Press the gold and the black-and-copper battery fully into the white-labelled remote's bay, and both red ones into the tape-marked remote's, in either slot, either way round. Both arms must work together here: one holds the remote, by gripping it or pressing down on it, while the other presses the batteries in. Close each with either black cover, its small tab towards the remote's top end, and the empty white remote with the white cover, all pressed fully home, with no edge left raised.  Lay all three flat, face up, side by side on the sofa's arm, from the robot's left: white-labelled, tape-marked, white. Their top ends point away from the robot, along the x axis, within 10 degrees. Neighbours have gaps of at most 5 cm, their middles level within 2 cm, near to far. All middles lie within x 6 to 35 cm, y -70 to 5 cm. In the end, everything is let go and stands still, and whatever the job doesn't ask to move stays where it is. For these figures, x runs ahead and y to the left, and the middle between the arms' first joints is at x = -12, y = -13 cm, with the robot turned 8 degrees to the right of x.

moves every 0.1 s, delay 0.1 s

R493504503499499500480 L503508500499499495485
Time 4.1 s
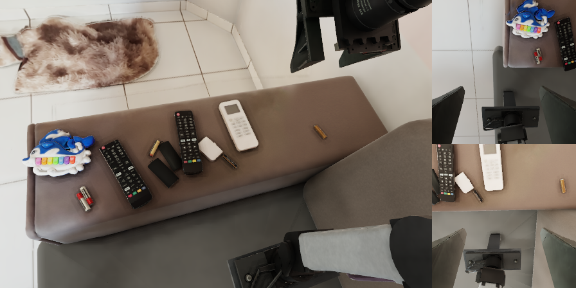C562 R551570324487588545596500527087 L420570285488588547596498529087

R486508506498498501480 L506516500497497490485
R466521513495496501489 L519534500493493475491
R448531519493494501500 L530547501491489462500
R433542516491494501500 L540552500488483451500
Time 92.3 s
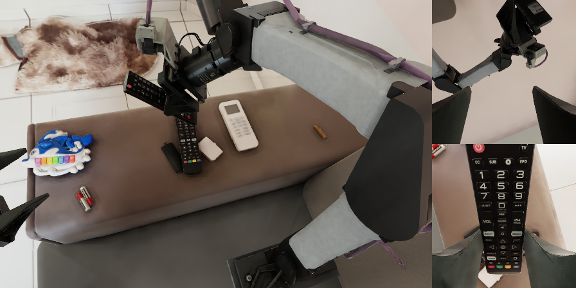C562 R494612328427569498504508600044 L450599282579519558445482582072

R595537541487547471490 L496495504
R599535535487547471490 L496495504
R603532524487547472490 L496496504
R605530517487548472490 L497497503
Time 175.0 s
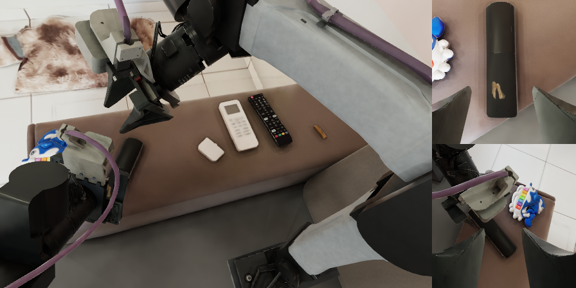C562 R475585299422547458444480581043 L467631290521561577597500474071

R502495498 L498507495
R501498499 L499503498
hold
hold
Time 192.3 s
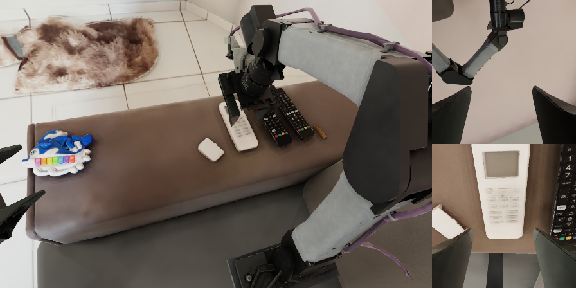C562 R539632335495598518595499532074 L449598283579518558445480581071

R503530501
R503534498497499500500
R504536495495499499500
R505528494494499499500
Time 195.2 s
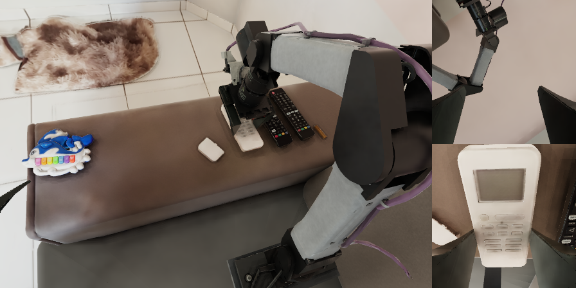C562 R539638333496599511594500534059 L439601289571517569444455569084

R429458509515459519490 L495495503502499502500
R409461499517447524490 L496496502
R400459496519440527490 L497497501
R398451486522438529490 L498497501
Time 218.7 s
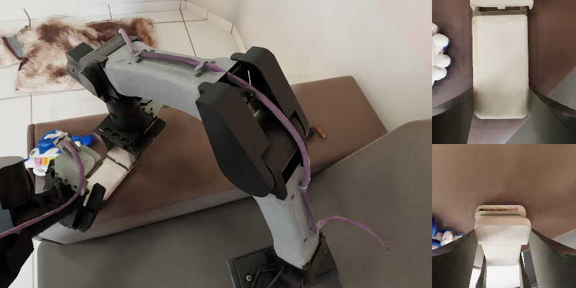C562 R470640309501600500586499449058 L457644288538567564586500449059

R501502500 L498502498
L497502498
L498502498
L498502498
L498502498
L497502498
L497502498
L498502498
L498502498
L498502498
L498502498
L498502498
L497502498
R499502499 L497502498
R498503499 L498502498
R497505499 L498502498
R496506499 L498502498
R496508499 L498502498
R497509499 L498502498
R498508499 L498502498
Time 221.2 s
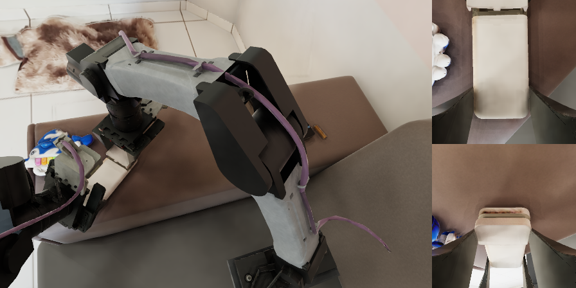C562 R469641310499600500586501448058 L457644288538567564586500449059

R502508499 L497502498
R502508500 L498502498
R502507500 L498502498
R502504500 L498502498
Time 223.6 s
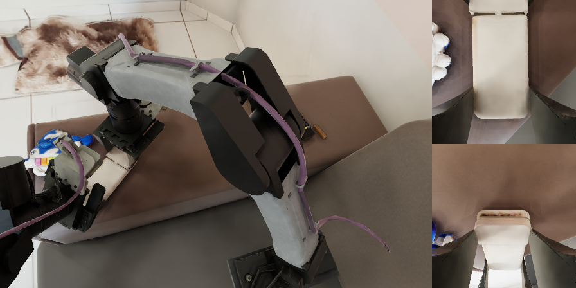C562 R469643309499600499586500449058 L457644288538567564586500449059

R522530496498501488490 L498502498
R526533495498501487490 L498502498
R530538493497500485490 L498502498
R530539494497500484490 L498502498
R532541493497500484490 L499502498
R532541493497500484490 L499502497
R532541493497500484490 L498502498
R532541493497500484490 L498502498
R532540493497500484490 L498502498
R532541493497500484490 L498502498
R532541493497500484490 L499502498
R532541493497500484490 L499502498
R532540493497500484490 L498502498
R532541493497500484490 L498502498
R532541493497500484490 L498502498
R526533495498500487514 L498502497
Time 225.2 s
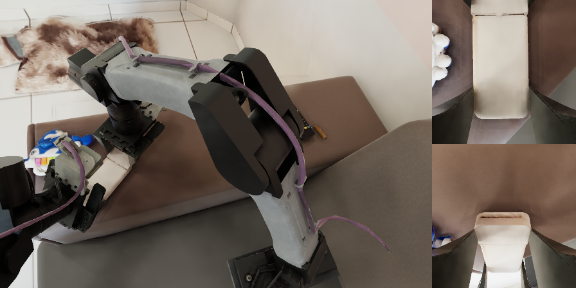C562 R469644309500600499586500450058 L457644288538567564586501448059

R521525497498500489509 L499502498
R513510499500501494508 L499502498
R507495501500500498500 L498502498
R507482500 L498502498
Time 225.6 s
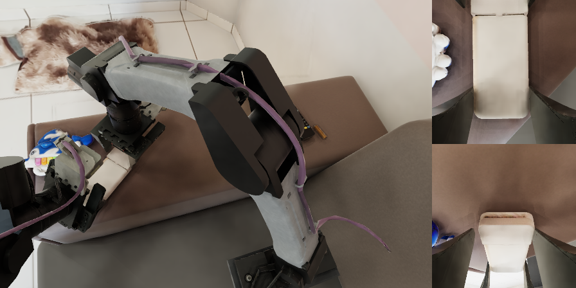C562 R469644310499600500586501449066 L457644288538567564586501448059

R506467500500499499500 L498502498
R502454501500493504500 L498498498
R500445501500486509500 L497494499
R503441498499471517500 L496480500499497498490
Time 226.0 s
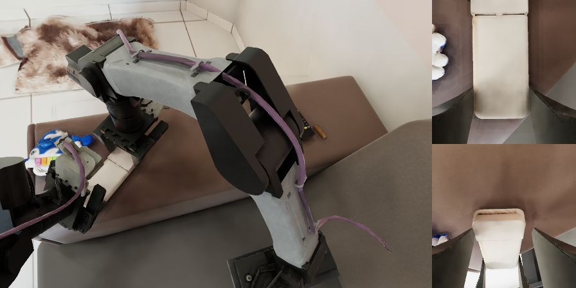C562 R472641308504600498587495450067 L458644287538568562585500448059

R505436497499458526500 L496467504499495496490
R503435493501446533500 L502458509498489484490
R504439487502439535500 L508452515499483474490
R503445484506435536500 L515450518496477461490
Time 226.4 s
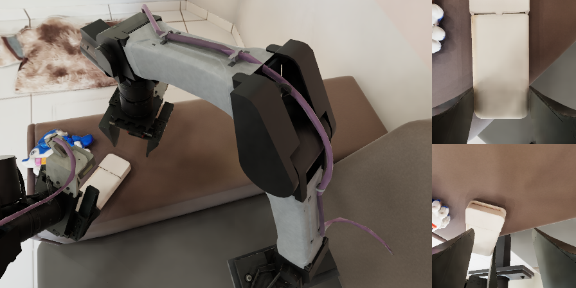C562 R476630310490599497598509483067 L455641282535575556590490457059

R502448485509434537500 L523449517493474451490
R499448487515434538500 L525447517489473444490
R496448489519435539500 L526445515486474441490
R492448490523436540500 L522440515484475439490
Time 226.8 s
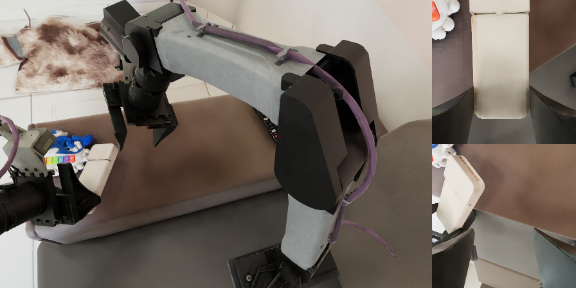C562 R479622308466594491584534542067 L457633284544568559587451493059

R490448491525438541500 L519435515484476438490
R487447491529440541500 L513430516483477437490
R485446490531441542500 L508427514482479437490
R481443488534443542500 L501424514481482436490
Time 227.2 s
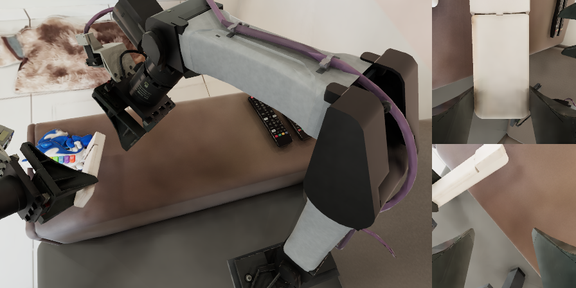C562 R477615309445583486535538586067 L460622287557555562544417533059

R479441488536444543500 L495422513481484436490
R477438484538446543500 L488421511481486436490
R475435481539447544500 L482420508480489435490
R476433479538451543500 L481428505484493443490
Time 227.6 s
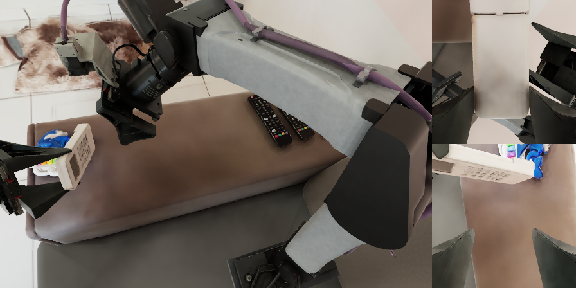C562 R472606309430568479479508597067 L456607290566536566482423561059

R477433477537455543500 L482435504489497451490
R483441478529464536500 L488448502497500466490
R488448477522472529500 L493458500502502477490
R493456479513481521500 L497466498506504485490
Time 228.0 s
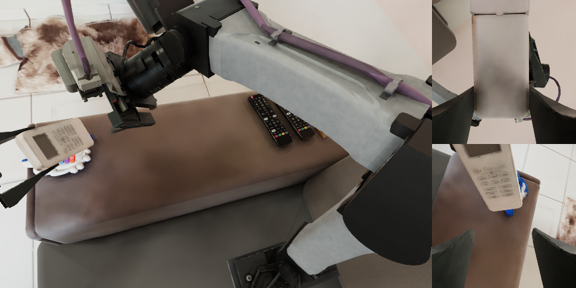C562 R466597308421554471448467579067 L451596292570521568447451569059

R496461481508487516500 L498470498508504490490
R498464482504490513500 L499473498510504493490
R498465482503491512500 L499474498510504495490
R498465482502492512500 L501476495508504494490
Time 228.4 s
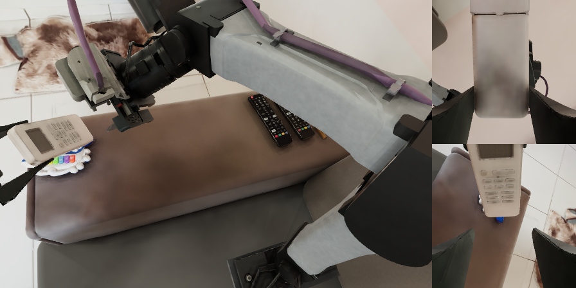C562 R465595308420552469445459572067 L450594293571517569444454569059

R499466482501493511500 L501479495508504495490
R499470484501494510500 L501481496508504497490
R499479487500495507500 L501484497507503499490
R498490492499496504500 L501489497505502500490
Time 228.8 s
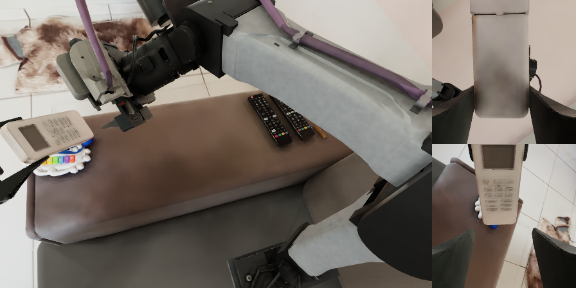C562 R465588305418547467445452569067 L450591293573512568443455569059

R498497496 L501495498503501500490
hold
hold
hold
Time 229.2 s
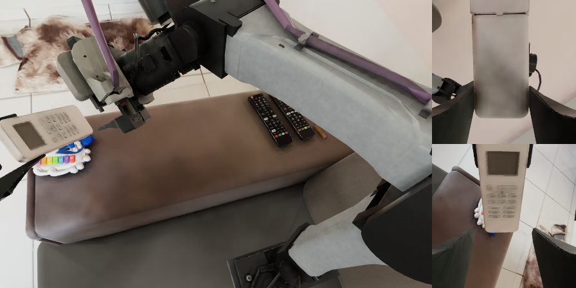C562 R465586303418544464444451567067 L450588292574509567444453568059

hold
R500501502
R500501502
R499500502
R499500502
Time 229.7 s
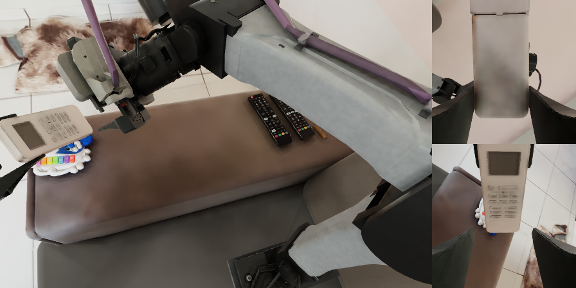C562 R465587303418544464444451567067 L450588292574509567444452568059

R499501502
R500502502
R500502502
R500502501
R500502502
R500503502
R500503501
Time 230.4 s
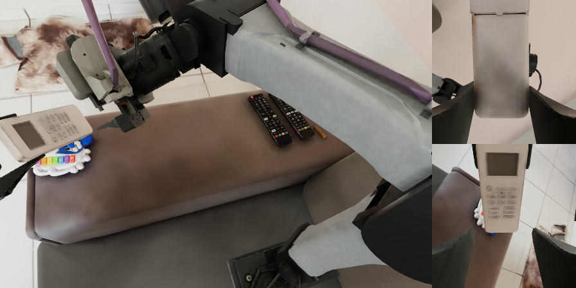C562 R465586303418544464444451567067 L450588292574509567444452568059

R500502501
hold
hold
R496505500499501500517
R492509499499501500516
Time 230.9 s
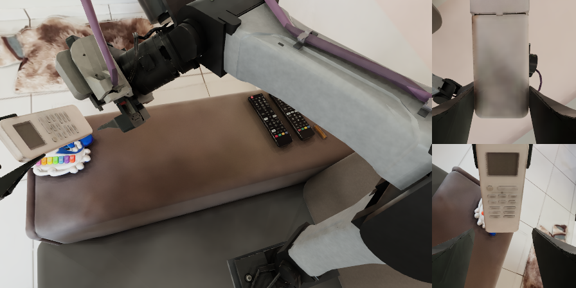C562 R464586303418544464444451567070 L450588292574509567444452568059

R483518494497502499509
R478529488495502497500
R478534485493502495500
R481534487492503494500
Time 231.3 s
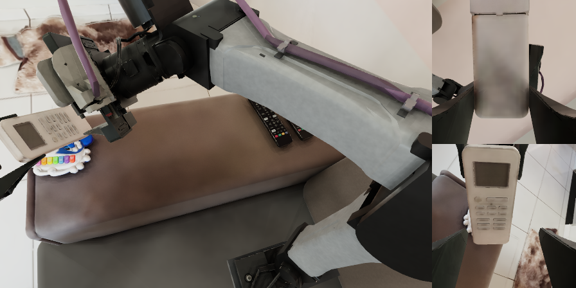C562 R457588302416541465446446565083 L450588292573509567444452568059

R488526491494503495500
R494520493494503496500
R499514496496503496500
R501512497496502497500
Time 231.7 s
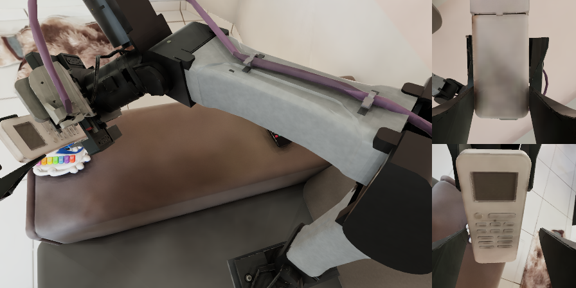C562 R452594300416541464446449567083 L450589292573509567444452568059

R502511497497502497500
R502510497497501497500
R502510496497501497500
R502509496497501497500
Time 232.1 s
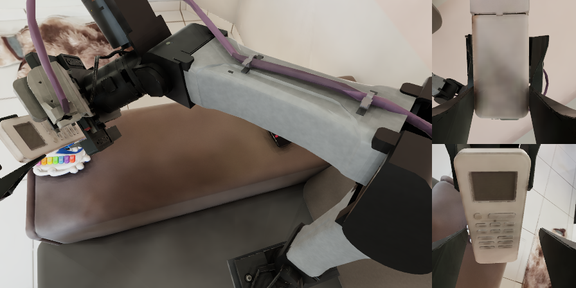C562 R452594300416542465446450568083 L450589292573509567444453568059

R502509497498501498500
R501505498
hold
hold
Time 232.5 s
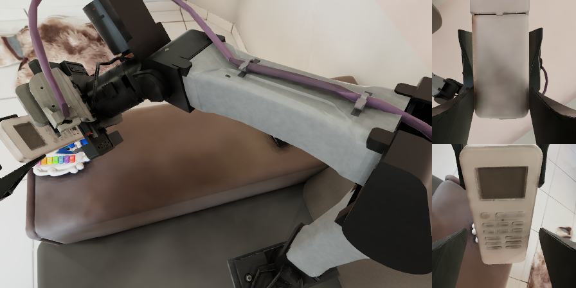C562 R453597299417543465446453570083 L450589292573509567444453568059

hold
hold
R500498500500500500460
R500497500500500500460
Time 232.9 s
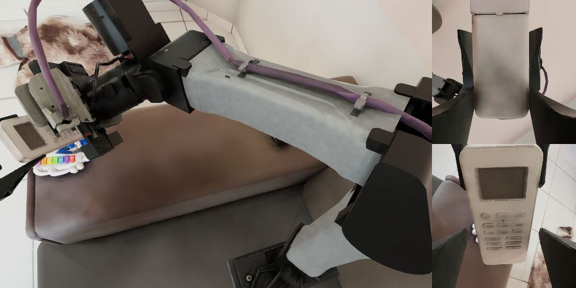C562 R452597299417543465446453570074 L450589292573509567444453568059

R500497500500500500460
R500497500500500500460
R500497500500500500460
R500497500500499500460
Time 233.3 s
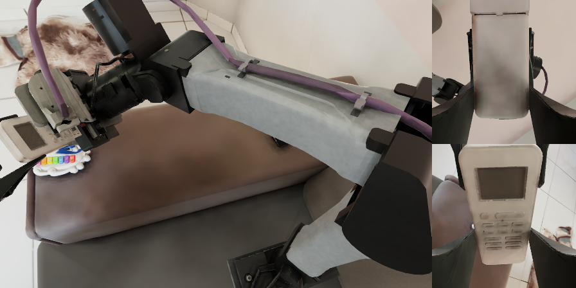C562 R452597299417543465446453570058 L450589292574509567444453568059

R500497500
R500496500
R499496500
R500497500
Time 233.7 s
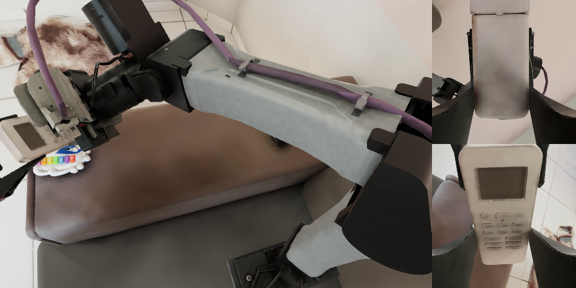C562 R453597299417543465446453570058 L450588292574509567444453568059

R500498500
R500498500
R500498500
R500498500
R499498500
R499498500 L500501500501500501526
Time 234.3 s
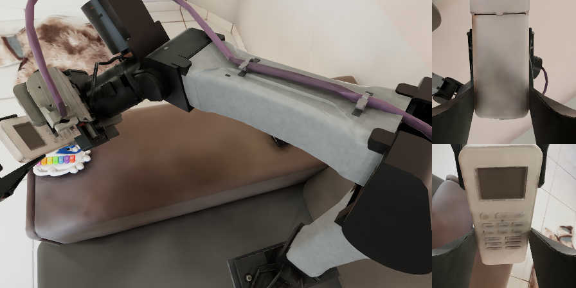C562 R453596299417544465446454570058 L450588292574509567444454568059

L500501500501500501526
R499498500 L499502500501500501523
R499499501 L497504500
R500499503 L492509500
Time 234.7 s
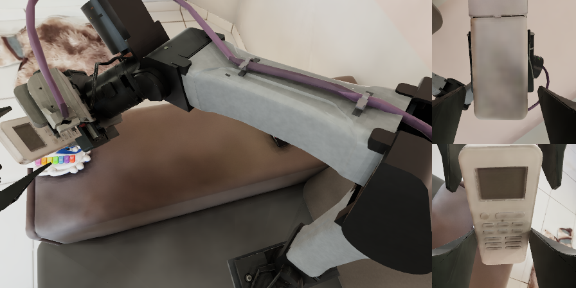C562 R453596299417543463445453569058 L450589292574509567444452568084

R501500504500502500490 L487513501
R505503517499506498490 L482514502504500504500
R509507529498511495490 L481513501509500508500
R521514554497519491490 L478517501513501512500
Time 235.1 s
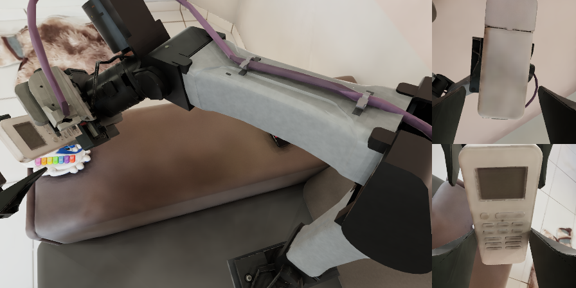C562 R453596300417543465446453570058 L447593291574510567439467572084

R531521571495526486490 L477521500514501513500
R542526582494532484490 L478523500515501514500
R548528583493534483490 L482521498515501514500
R556528578492534482490 L489514499512501511500
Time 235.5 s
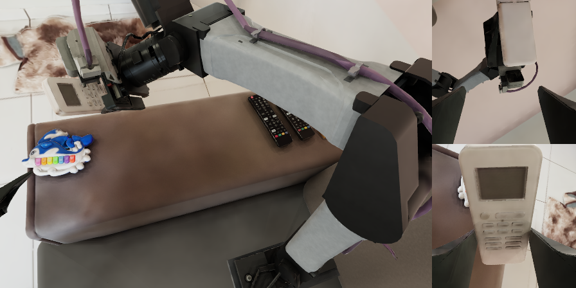C562 R464601322416551483460463584058 L440599291573509568439463571084

R561527575492534482490 L493509499509501509500
R568526570492534483490 L496504500505501505500
R573526565492535483490 L496502501
R579526558491535483490 L497502502
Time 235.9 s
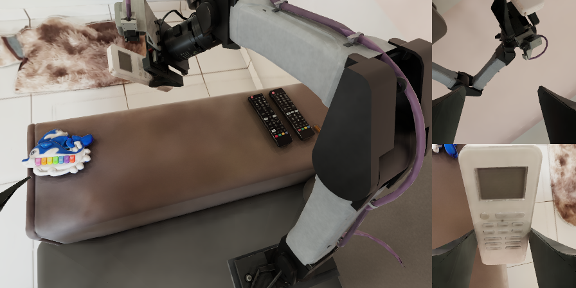C562 R484609345424564504486477596058 L438601290573509568444452567084

R582526553490534483490 L497502502
R587525545489534484490 L497502502
R590524540490534484490 L497502502
R594523532489534484490 L498501501
